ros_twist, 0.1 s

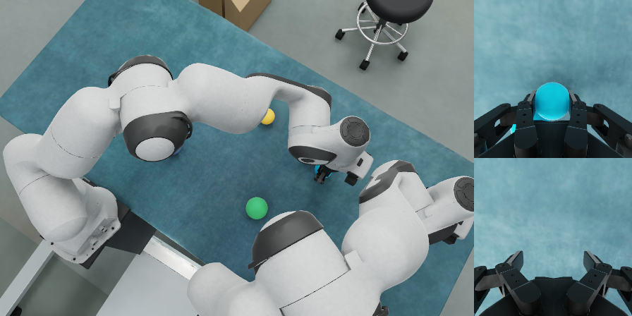R 433 -498 129, 0 0 -100, -100 0 0, 85. L 458 -254 53, -1 0 -100, -100 -1 1, 41. Camera 60 -202 1264, 23 14 -96, 54 -84 0

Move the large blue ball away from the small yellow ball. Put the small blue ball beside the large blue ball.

right_twist: {linear: {x: 0.000, y: 0.000, z: 0.000}, angular: {x: 0.00, y: 0.00, z: 0.00}}
right_gripper: {position: 0.085}
left_twist: {linear: {x: 0.003, y: 0.003, z: -0.031}, angular: {x: 0.00, y: 0.00, z: 0.00}}
left_gripper: {position: 0.020}
